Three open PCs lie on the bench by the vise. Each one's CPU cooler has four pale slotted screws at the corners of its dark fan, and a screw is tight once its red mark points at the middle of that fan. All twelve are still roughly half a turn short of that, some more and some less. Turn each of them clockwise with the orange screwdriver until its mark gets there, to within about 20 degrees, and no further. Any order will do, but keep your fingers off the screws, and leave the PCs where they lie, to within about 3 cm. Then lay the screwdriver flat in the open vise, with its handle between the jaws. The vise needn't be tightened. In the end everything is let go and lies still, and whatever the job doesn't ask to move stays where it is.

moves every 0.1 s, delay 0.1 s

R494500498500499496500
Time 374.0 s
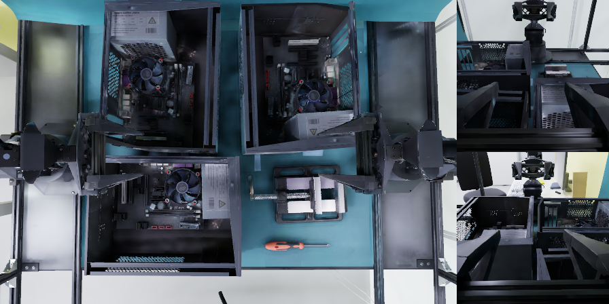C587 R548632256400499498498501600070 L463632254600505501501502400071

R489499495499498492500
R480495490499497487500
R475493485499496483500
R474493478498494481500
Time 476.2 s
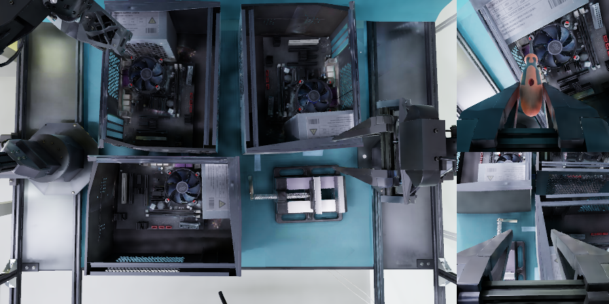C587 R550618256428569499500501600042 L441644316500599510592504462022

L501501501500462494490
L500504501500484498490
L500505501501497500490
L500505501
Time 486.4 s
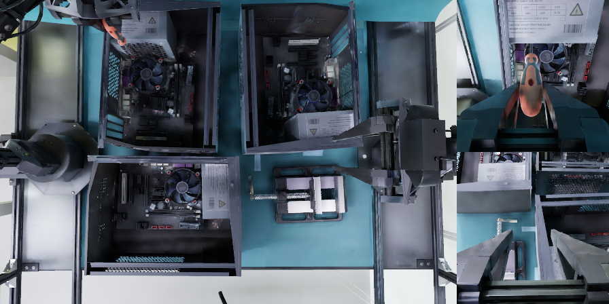C587 R550618256428569499500501600042 L443644322497600498599504516022

L501499499503444499490
L501500498502444499490
L500499498502444499490
L500501498501465499490
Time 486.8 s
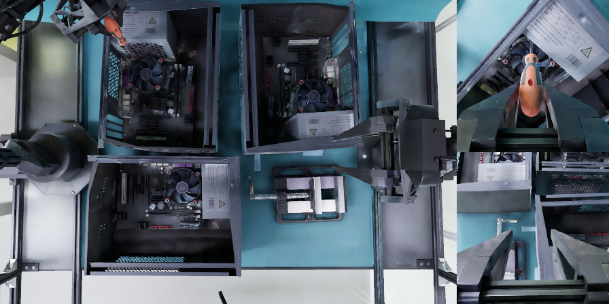C587 R550618256428569499500501600042 L443644322498600499562502578022

L500503497501486500490
L500502497500497500490
L500501497
L500500497
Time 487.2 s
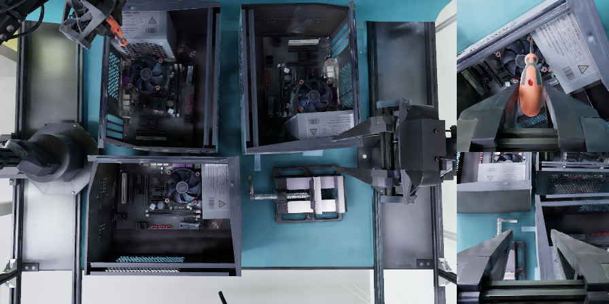C587 R550618256428569499500501600042 L442646321498600499552502585022

L500499497
L500498497
L500498497
L500498497
L500498497
L501499497
L501499497
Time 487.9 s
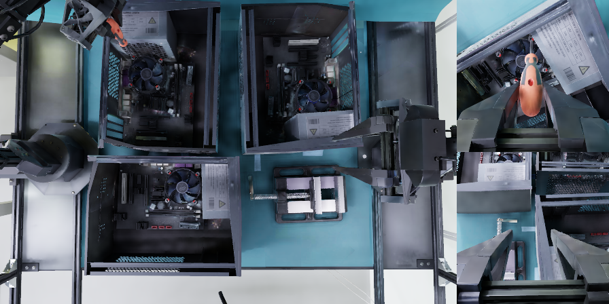C587 R550618256428569499500501600042 L442646321498600499552502586022

L501498499
L501498499
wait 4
L500502500
L500504501
L499504501
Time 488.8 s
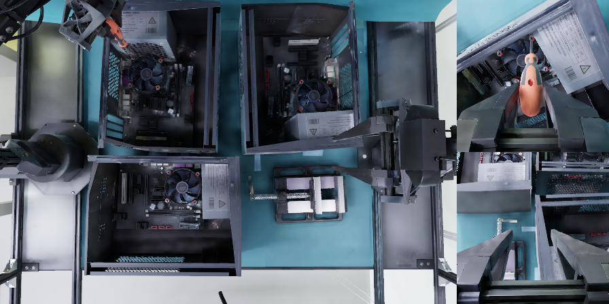C587 R550618256428569499500501600042 L442646321498600499552502586022

L499504501
L499502500
L499502500
L499502501
L499502501
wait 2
L499501501500499500490
L498501501
L498501501
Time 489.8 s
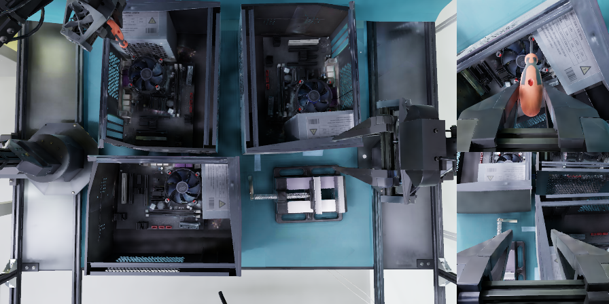C587 R550618256428569499500501600042 L442647321498600499552502586022

L498501501
hold
hold
hold
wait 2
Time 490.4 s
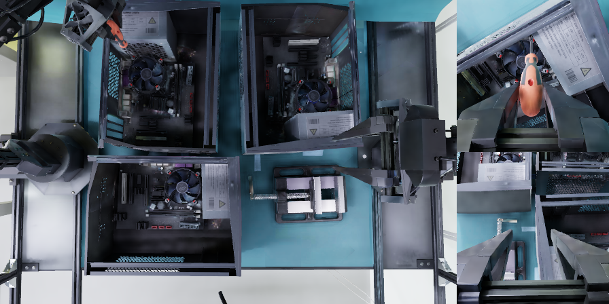C587 R550618256428569499500501600042 L442647321498600499551502586022

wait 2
L500501500
L501502500
L500504500
L500506500
L500504499
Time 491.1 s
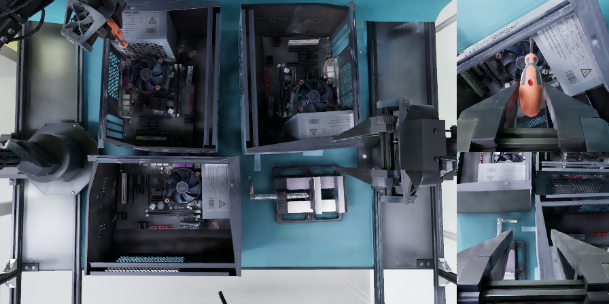C587 R550618256428569499500501600042 L442648321498600499551502586022

L500502500
L501502500
L501502500
L501502500
L501502500
L501502500
L500502500
L500502500
L500502500
L499501501
L498501501500499500490
L498501501499520500490
L498501500498541501490
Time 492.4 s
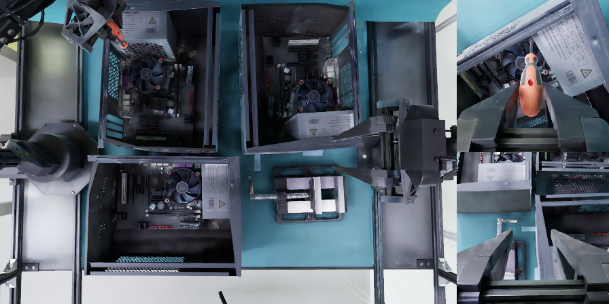C587 R550618256428569499500501600042 L442648321499600499558501582022

L498501501498552501490
L498501501497554501490
L498501501497555501490
L499500501498555501490
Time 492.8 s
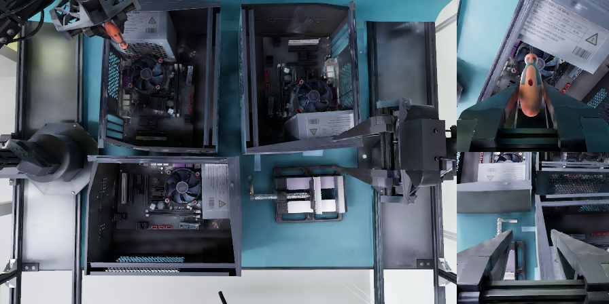C587 R550618256428569499500501600042 L442648321498600498594503533022

L499500502497555501490
L499501502497555501490
L499501502497555501490
L500500502498555501490
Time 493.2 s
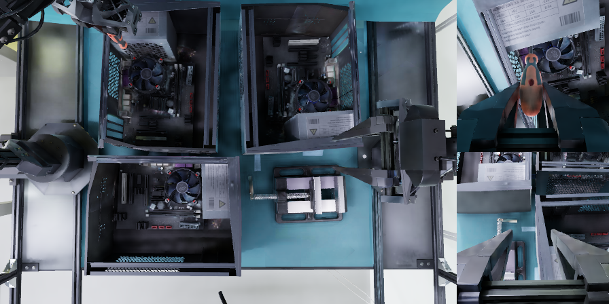C587 R550618256428569499500501600042 L443648321496600497589502454022

L500497502499534500490
L501493501500513500490
L501488501
L501484502
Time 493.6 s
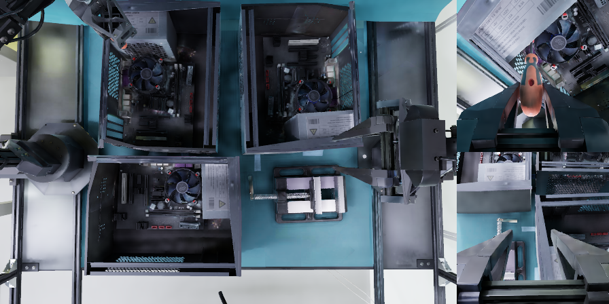C587 R550618256428569499500501600042 L443648321494600496572502431022

L507485502501493499490
L513487501501485498490
L525490499501480498490
L534489496502480497490
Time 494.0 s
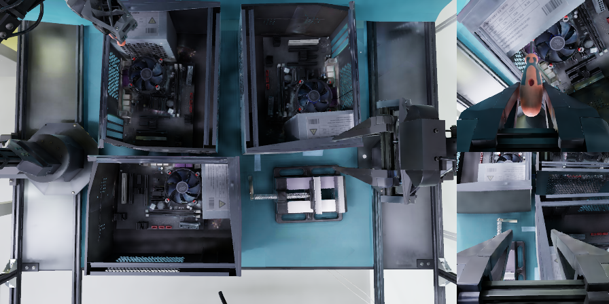C587 R550618256428569499500501600042 L445645322495600496583502444022

L527491496502488497490
L525493496502490497490
L524493497501488498490
L525493497501488498490
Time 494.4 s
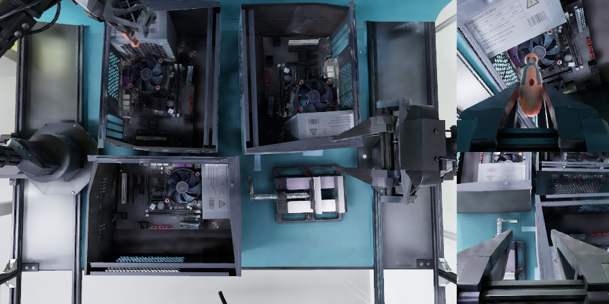C587 R550618256428569499500501600042 L452644321497600496591501458022

L520494496501494498490
L517494497502491497490
L515494498502487497490
L514493498502488497490
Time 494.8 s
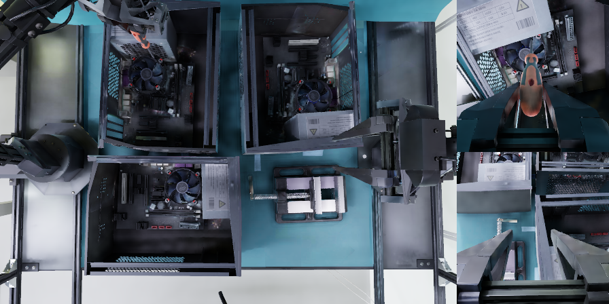C587 R550618256428569499500501600042 L457644320498600496596501471022

L510493498502476498490
L507495499502462498490
L505495500502454498490
L505495499501453499490
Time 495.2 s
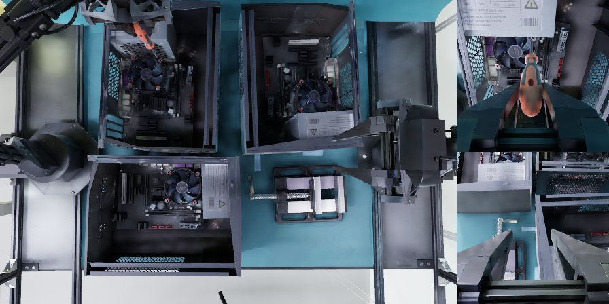C587 R550618256428569499500501600042 L459644320500600497599500516022

L504496499501453499490
L503496499501453499490
L503496499501453499490
L502497499501453499490
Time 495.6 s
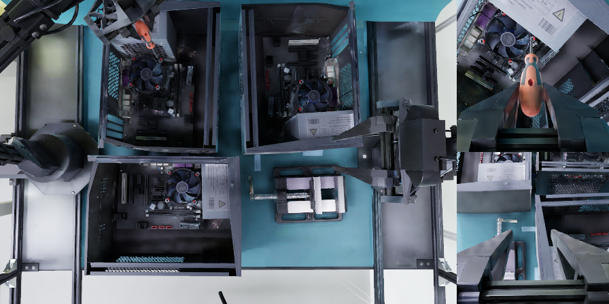C587 R550618256428569499500501600042 L458644320501600498570501572022

L502500498501470499490
L501503498501488499490
L501500498
L501499497
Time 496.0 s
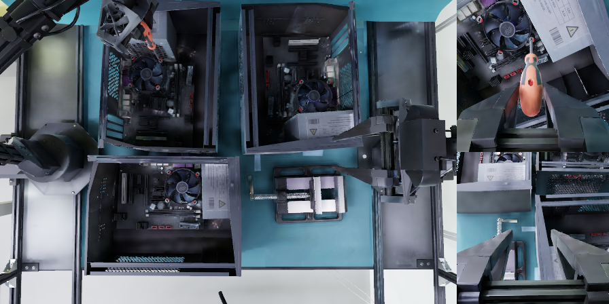C587 R550618256428569499500501600042 L458646320502600499549500587022

L501499497
L500498497
L501496497
L501494497
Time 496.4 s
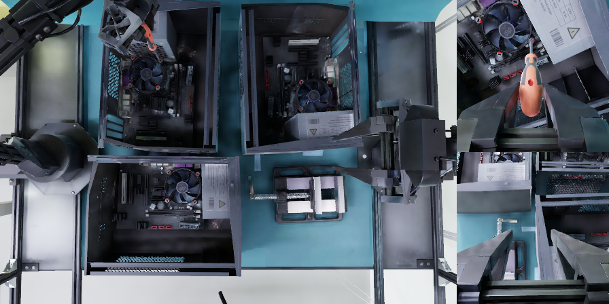C587 R550618256428569499500501600042 L458647320502600499549500587022

L501494497
L501493497
L501493497
L501494497
L501496498
L500497499
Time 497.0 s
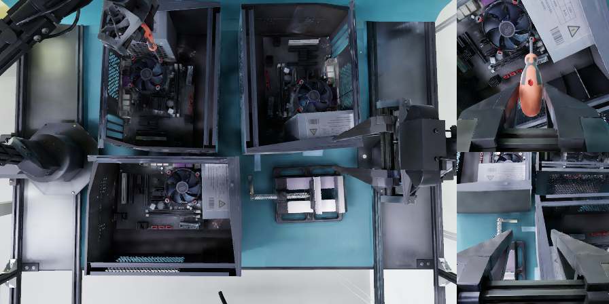C587 R550618256428569499500501600042 L459646319502600499549500587022

L500498500
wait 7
L500501502
L499504502
L499504502
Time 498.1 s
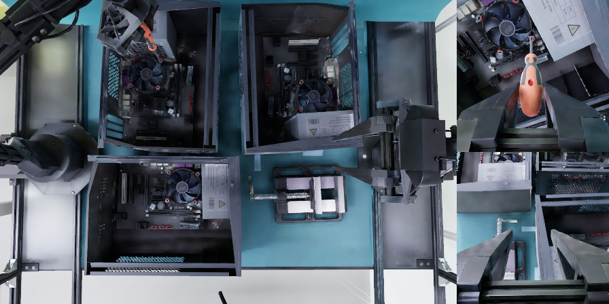C587 R550618256428569499500501600042 L459646319503600500549499587022

L499504501
L497504500
L498504500
L498504500
L498504500
L498503499
L498503500
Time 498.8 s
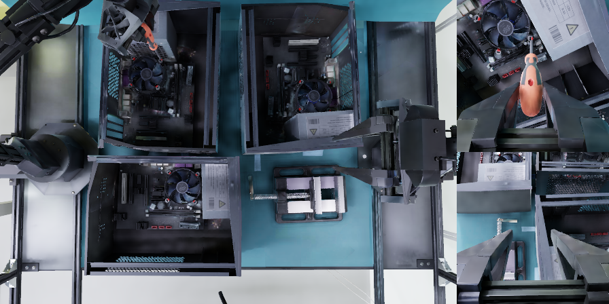C587 R550618256428569499500501600042 L459646319503600500549499587022

L498502500
hold
hold
hold
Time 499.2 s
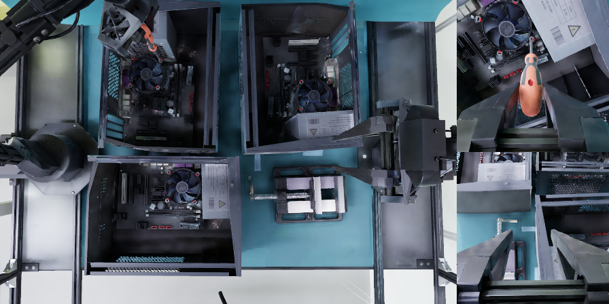C587 R550618256428569499500501600042 L458647319502600500549499587022

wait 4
L500500500
L500501500
L500502500
L501503500
L500504500
L500506500
L500504500
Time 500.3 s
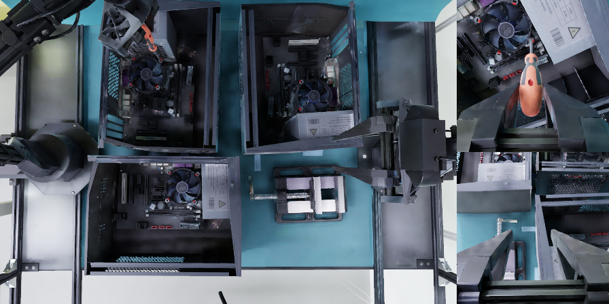C587 R550618256428569499500501600042 L458648319503600500549499587022

L500502500
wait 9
L499501501
L498501502499499501490
L498501501499522501490
L498501501499544501490
L498501501499556501490
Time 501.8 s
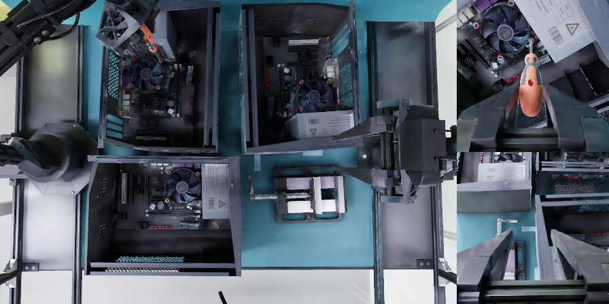C587 R550618256428569499500501600042 L458648319503600499570499571022

L499501501499558501490
L498500501499558501490
L499500502499559501490
L499501502500559501490
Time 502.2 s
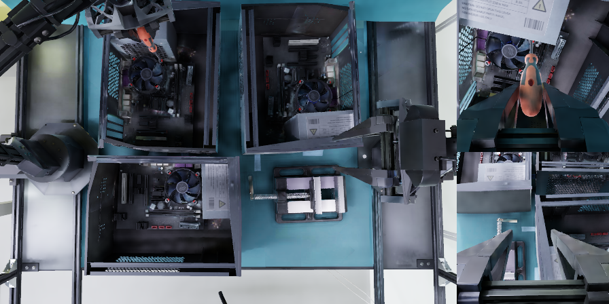C587 R550618256428569499500501600042 L459648319501600497600499501022

L499501502500558501490
L499501502499559501490
L500500502499559501490
L500500502500559500490
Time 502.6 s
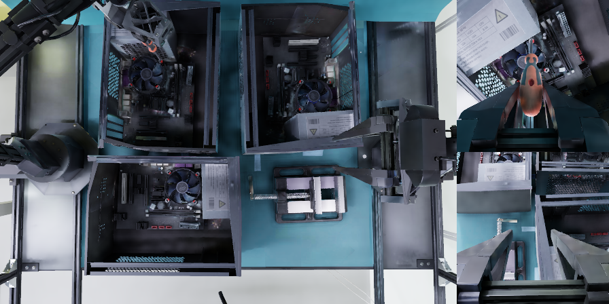C587 R550618256428569499500501600042 L460648319499600497572499431022

L501501502500559500490
L501500502500559500490
L501500501500559501490
L501501501500559501490
